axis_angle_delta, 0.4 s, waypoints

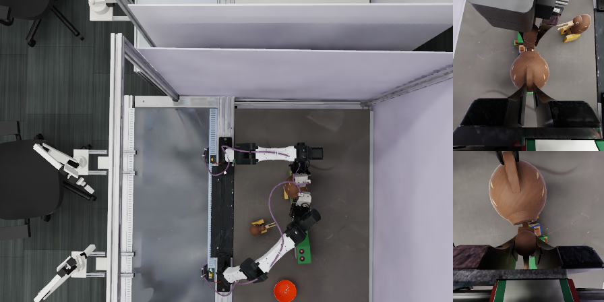R 361 69 134, 10 59 -80, 99 -12 4, 29. L 354 195 169, 7 -83 -55, -100 -9 0, 13. Camera 56 289 2009, -3 2 -100, 100 1 -3

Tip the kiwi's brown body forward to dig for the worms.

right position: 0.1 0.7 -0.2; rotation: 0.76 -0.19 0.62 2.4; gripper: 0.0
left position: -0.1 0.0 -0.4; rotation: 0.84 0.38 -0.38 1.0; gripper: 0.0
